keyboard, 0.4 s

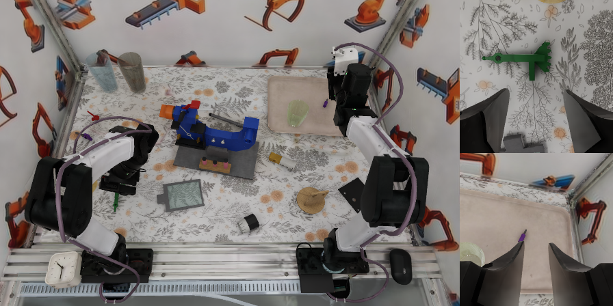R 354 730 668, 14 30 95, 95 -30 -4, 28. L -305 896 396, -58 82 -1, -6 -3 100, 64. Camera 954, 2 87 49, 100 -2 0

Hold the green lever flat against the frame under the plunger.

R> d5 f41 w22 e5 j4 L> a1 w1
